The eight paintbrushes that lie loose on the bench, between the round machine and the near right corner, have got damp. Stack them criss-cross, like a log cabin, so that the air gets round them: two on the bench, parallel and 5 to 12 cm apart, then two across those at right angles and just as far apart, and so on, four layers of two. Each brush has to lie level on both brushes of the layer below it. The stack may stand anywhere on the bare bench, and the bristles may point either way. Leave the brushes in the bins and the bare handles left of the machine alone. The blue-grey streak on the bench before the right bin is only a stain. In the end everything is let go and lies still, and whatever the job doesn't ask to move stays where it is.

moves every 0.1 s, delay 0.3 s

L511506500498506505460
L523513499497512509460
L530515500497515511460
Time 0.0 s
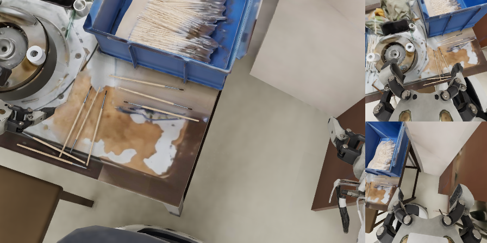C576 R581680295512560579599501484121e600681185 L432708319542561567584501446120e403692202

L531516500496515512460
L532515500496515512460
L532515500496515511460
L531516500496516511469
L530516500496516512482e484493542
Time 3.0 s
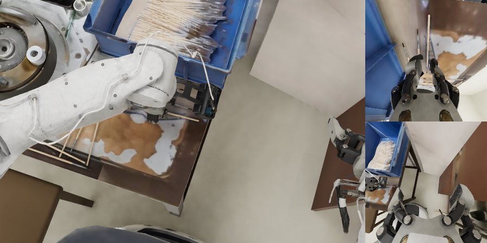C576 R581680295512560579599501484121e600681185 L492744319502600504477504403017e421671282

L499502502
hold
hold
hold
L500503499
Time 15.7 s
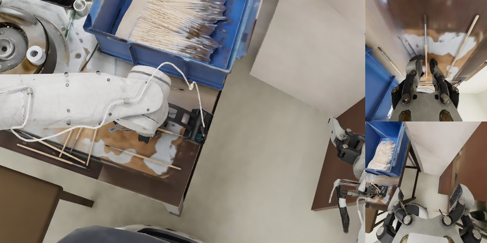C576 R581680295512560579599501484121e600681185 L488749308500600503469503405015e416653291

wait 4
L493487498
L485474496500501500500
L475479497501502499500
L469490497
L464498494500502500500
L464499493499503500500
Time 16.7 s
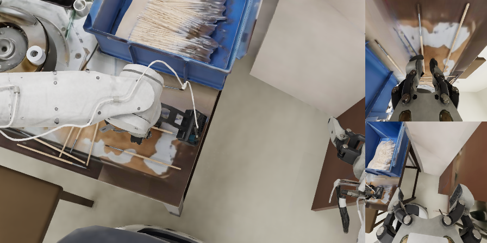C576 R581680295512560579599501484121e600681185 L482743307501600503468503405015e410650290

L463499493
L463499493500502499500
L463500493e466497480
L463500492499502500500e467497479
L465499492499502499500
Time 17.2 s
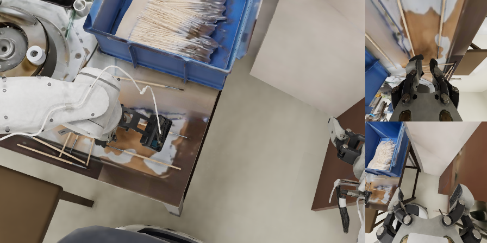C576 R581680295512560579599501484121e600681185 L464743304502600503464504407015e394646284

L465499493
L463499493500502500500
L471500494
L475500494499501500500
L478500495
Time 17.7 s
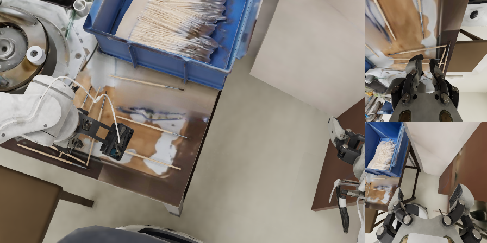C576 R581680295512560579599501484121e600681185 L446743301503600503460504409015e380642274

L479500496500501500500
L488500497
L490501497
L490502497
L490502497499500500500
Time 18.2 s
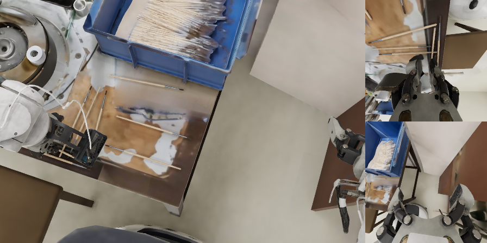C576 R581680295512560579599501484121e600681185 L436743298503600502458503409015e373639267

L492501498
L493501499
L495501500
L497503499500501500500
L498504500
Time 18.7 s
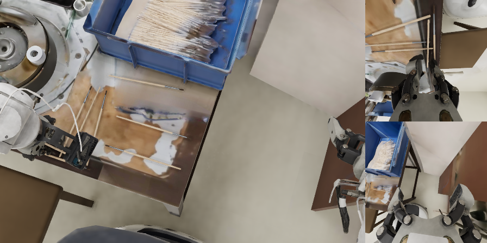C576 R581680295512560579599501484121e600681185 L432744297503600502458503410015e371638265

L497505499
L498504500
L500502500
hold
hold
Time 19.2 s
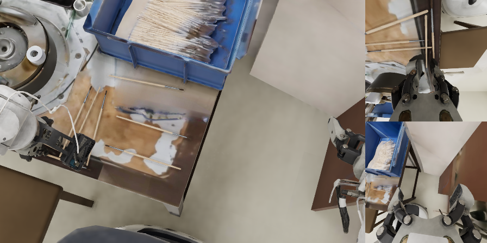C576 R581680295512560579599501484121e600681185 L431745297503600502457503410015e371638265

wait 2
L500503500
L500505501
L500506500
L500506500
L500506499
L500506500
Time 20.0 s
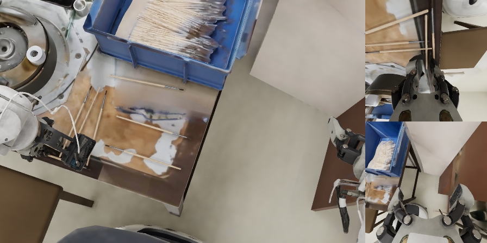C576 R581680295512560579599501484121e600681185 L431747298503600502457503410015e371638265

L500504500
hold
hold
hold
hold
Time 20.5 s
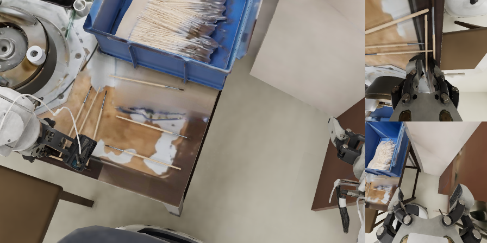C576 R581680295512560579599501484121e600681185 L431749297503600502457503410015e372639266

L500500500500500499484
L500500500500500499484
L499500500500499500493
hold
hold
hold
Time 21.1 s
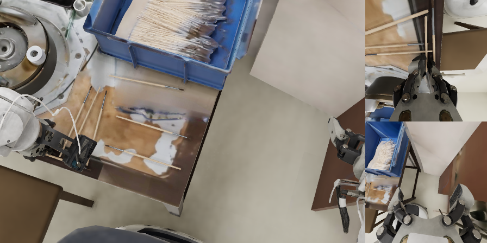C576 R581680295512560579599501484121e600681185 L431749297504600502457503410003e372639266

L500495500
L500491500
L506483501
L512478503
L511485503
L505494503
